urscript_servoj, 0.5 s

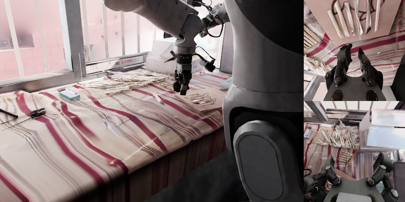R joints -89 -80 94 -127 -76 -3 63, 459 -243 224, 82 13 -56, 14 -99 -3, 121. L joints 13 -88 16 -80 34 -32 -65, 306 -46 51, 0 0 -100, -88 47 0, 17. Camera -286 621 397, 69 -60 -40, -65 -76 1
servoj([-1.5547, -1.4012, 1.6346, -2.2159, -1.3270, -0.0493, 1.0952]) # right
rq_move(0) # right
servoj([0.2222, -1.5344, 0.2798, -1.3965, 0.5928, -0.5554, -1.1300]) # left
rq_move(219) # left

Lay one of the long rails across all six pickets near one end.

servoj([0.1791, -1.2868, 0.3468, -1.6653, 0.7490, -0.6496, -1.0350]) # left
rq_move(217) # left
